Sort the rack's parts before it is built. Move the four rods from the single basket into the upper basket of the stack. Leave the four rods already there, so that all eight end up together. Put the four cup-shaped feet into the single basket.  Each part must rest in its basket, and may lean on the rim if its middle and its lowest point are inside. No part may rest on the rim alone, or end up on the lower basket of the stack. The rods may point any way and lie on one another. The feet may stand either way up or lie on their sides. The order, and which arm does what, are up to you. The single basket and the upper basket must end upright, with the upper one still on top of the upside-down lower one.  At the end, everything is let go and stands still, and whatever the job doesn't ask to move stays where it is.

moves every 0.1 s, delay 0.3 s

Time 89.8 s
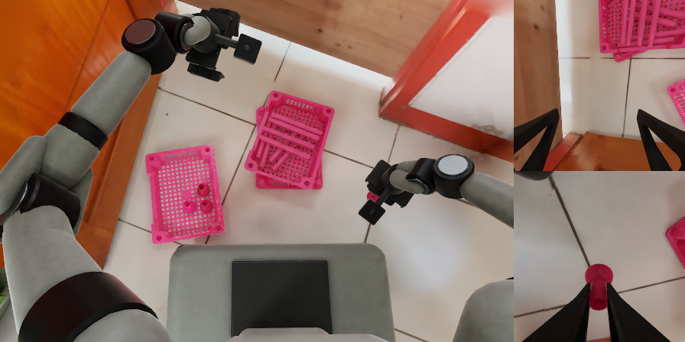C573 R575712298497600495423501564018e615603245 L488663364534591526467537413089e434608268

R460501494
R458501493499501503490
R457502492498501503490
R459501492
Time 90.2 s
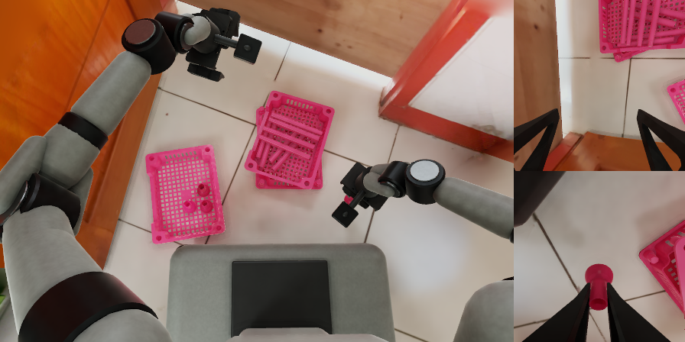C573 R560711296496600494425501566018e613607248 L488663364534591526467537413089e434608268

R458501492499500502490
R457501493499500502490
R458501495499501502490
R458501495
